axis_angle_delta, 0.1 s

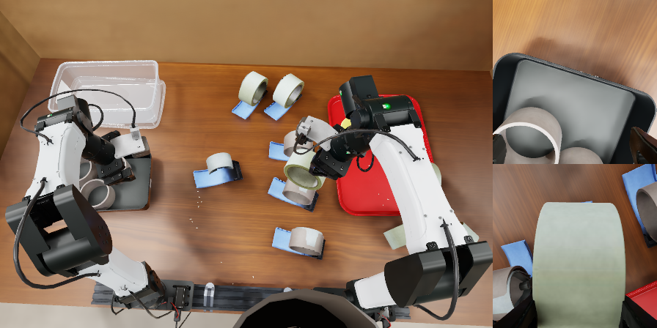R 293 -136 236, 4 32 -95, 89 -44 -11, 48. L 312 345 135, 12 -21 -97, -90 -43 -2, 79. Camera 0 13 908, 39 2 -92, 5 -100 0

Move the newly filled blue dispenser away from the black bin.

right position: -1.4 8.3 -0.4; rotation: 0.31 -0.15 0.94 22.0; gripper: 0.4
left position: -0.6 -7.9 -1.3; rotation: -0.75 -0.43 -0.51 22.2; gripper: 7.9
